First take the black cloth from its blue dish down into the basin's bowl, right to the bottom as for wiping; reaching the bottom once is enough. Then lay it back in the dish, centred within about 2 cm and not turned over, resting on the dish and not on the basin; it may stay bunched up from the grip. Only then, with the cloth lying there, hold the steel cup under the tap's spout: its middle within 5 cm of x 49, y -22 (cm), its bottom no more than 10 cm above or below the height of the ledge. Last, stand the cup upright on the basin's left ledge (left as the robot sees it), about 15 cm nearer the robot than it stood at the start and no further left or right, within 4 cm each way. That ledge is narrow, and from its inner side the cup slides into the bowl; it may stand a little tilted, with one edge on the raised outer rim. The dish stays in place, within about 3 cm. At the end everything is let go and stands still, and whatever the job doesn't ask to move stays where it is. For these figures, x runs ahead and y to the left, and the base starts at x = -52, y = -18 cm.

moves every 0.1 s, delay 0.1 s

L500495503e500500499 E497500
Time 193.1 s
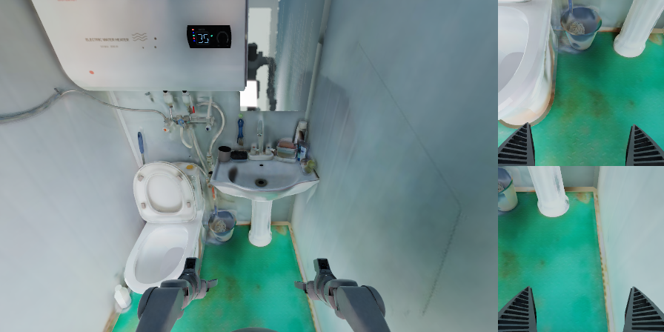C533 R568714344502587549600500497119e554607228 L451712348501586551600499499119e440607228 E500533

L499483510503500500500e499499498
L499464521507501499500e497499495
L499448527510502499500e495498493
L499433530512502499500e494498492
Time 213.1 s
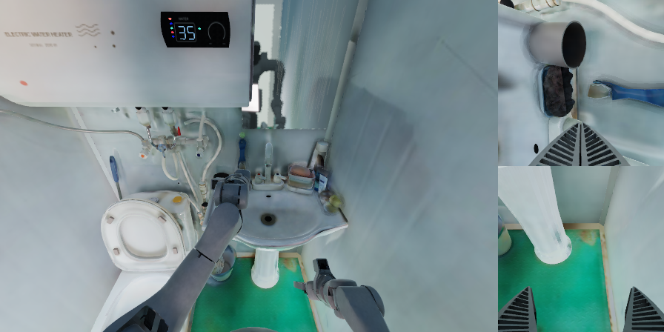C533 R567713353501587548600500499119e555606236 L496619419508548587504412548000e444599278 E500533

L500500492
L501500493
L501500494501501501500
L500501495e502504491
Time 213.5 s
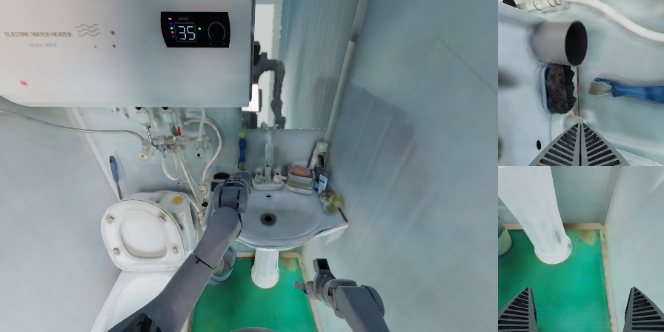C533 R567713353501587548600500499119e555606236 L496619416508548588505412547000e443600276 E500533

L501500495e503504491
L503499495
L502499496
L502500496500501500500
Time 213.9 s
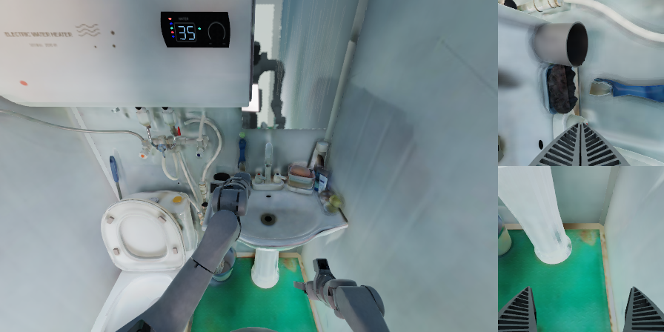C533 R567713353501587548600500499119e555606236 L496619415508547588506412547000e443601274 E500533

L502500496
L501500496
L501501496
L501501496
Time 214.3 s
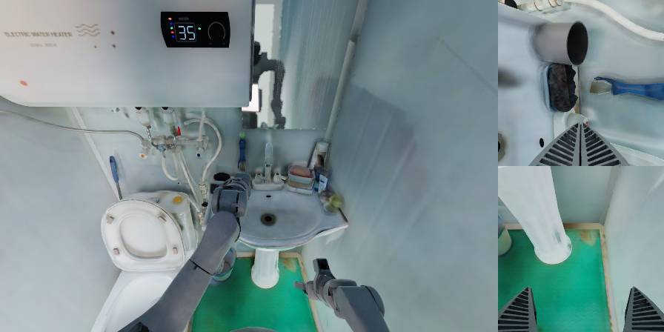C533 R567713353501587548600500499119e555606236 L496619414509547588506412547000e443602273 E500533

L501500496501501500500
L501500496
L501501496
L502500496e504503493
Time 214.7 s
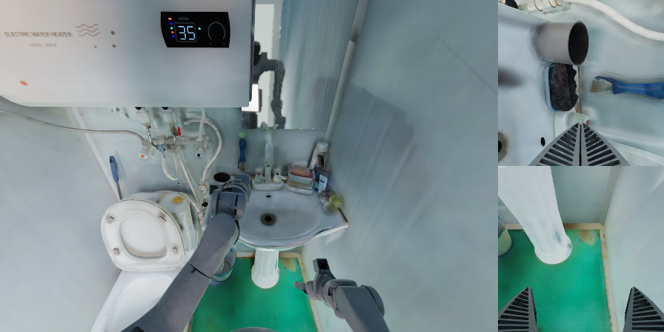C533 R567713353501587548600500499119e555606236 L496619413509547588506412546000e443602272 E500533

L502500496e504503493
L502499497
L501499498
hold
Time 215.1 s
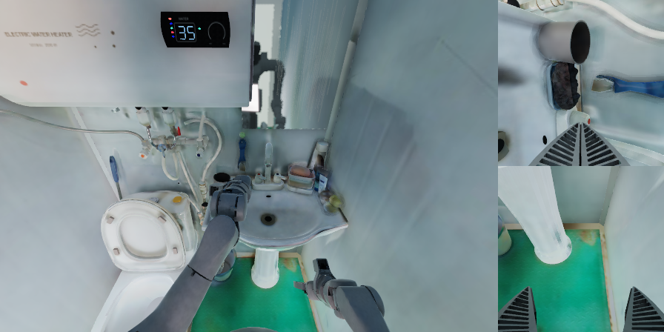C533 R567713353501587548600500499119e555606236 L496620412510547588506412546000e443603271 E500533

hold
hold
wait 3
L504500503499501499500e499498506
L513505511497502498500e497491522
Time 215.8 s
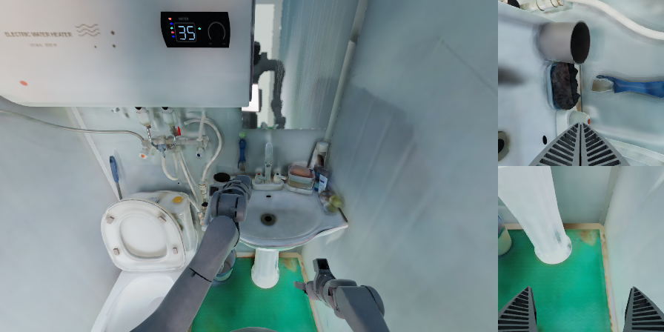C533 R567713353501587548600500499119e555606236 L499620413511547587506412547000e443600276 E500533

L519512522493502499500e495480543
L511515531491500500500e494469558
L496513538490497502500e492459563
L475510541489493504500e492452561
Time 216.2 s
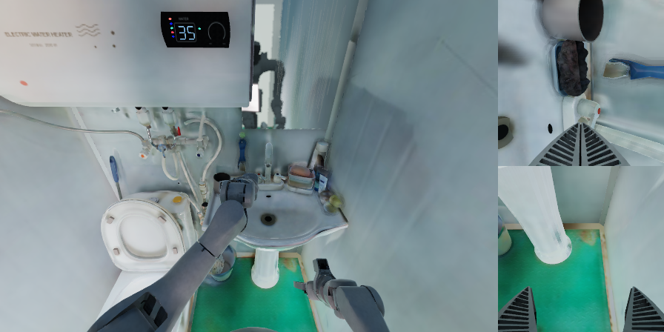C533 R567713353501587548600500499119e555606236 L505628421513558580506419558000e441592290 E500533

L459502541491491504500e492451553
L454494535493490504500e493457539
L463493523496492503500e496471524
L483493511499496501500e498486510
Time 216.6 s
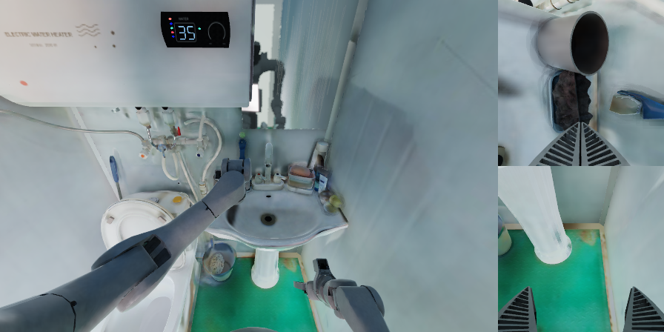C533 R567713353501587548600500499119e555606236 L492629433502568574502426567000e439578306 E500533

L493498503
L497501500
L497501500
L497501500
L497502500
L498502500
L498502500
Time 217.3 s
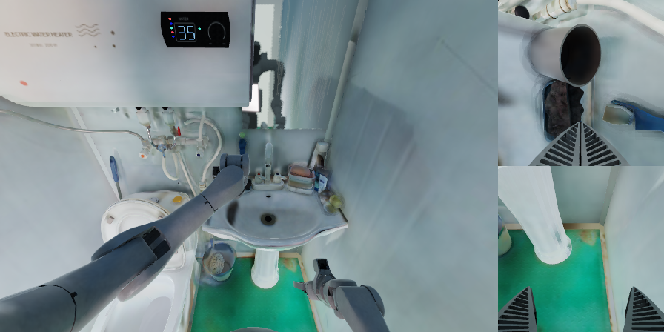C533 R567713353501587548600500499119e555606236 L490629433501567574502426567000e439575308 E500533

L498501500
hold
hold
hold
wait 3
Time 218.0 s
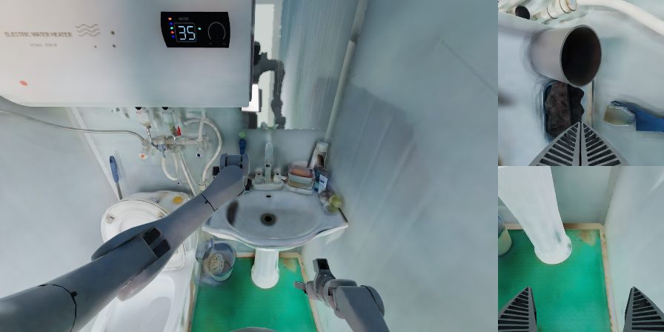C533 R567713353501587548600500499119e555606236 L490629434501568574501426568000e439575308 E500533

L500505500498499500526
L501509500497498500526
L504508500497497500517
L504507501497497500500e509486511
L504506502497498500500e506484511
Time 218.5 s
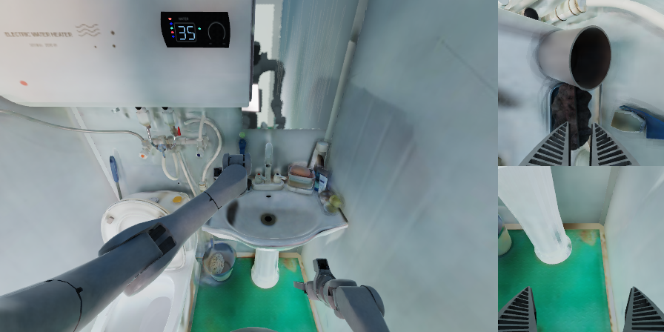C533 R567713353501587548600500499119e555606236 L492634432499572570499430572026e442573310 E500533

L497500507498498500500
L499501505498498500500
L503502503
L504502502498499499500
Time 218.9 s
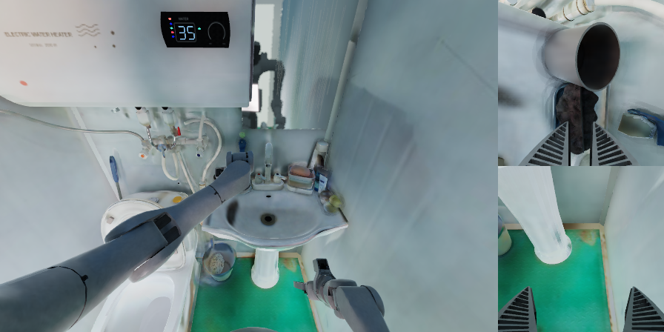C533 R567713353501587548600500499119e555606236 L490636434496574567497432574026e444568313 E500533

L503503502e504486508
L503502502499499500500e503485508
L495497506
L498498504499498500500
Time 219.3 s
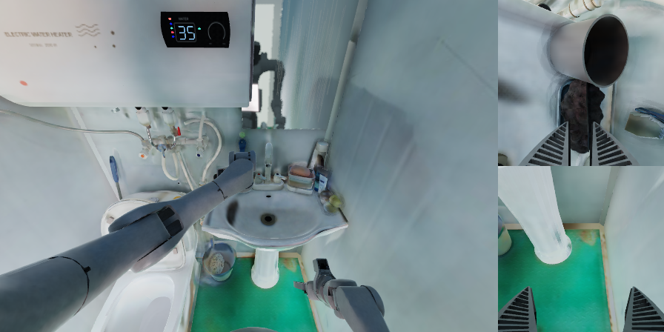C533 R567713353501587548600500499119e555606236 L490637435495575566496434575026e446565315 E500533

L502500501
L503500501
L502501501
L502500502e501487506
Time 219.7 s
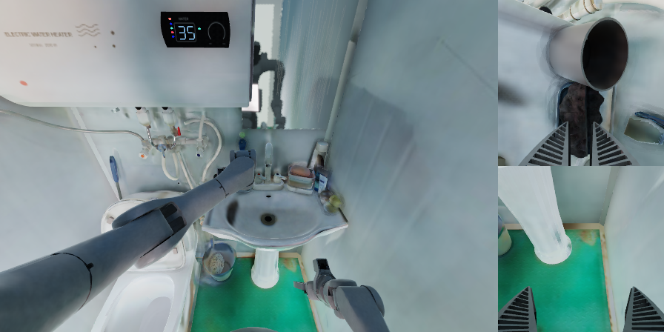C533 R567713353501587548600500499119e555606236 L490638435494576564495435576026e447563317 E500533

L503500503499500500500e501485507
L495493508
L500497505500499500500
L502500503
